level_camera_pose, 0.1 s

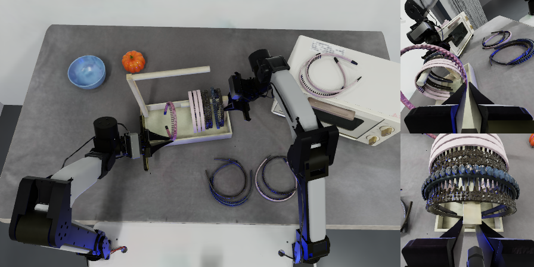R 77 834 433, -64 76 -9, -13 1 99, 15. L -100 814 309, 95 23 20, 5 54 -84, 4. Camera 929, -1 93 38, 100 1 0
R519709358436576491487501599015 L475704327595523520505554416004

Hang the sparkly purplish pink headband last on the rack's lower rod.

R519709358435576491487501599000 L477701332597511521514541410000
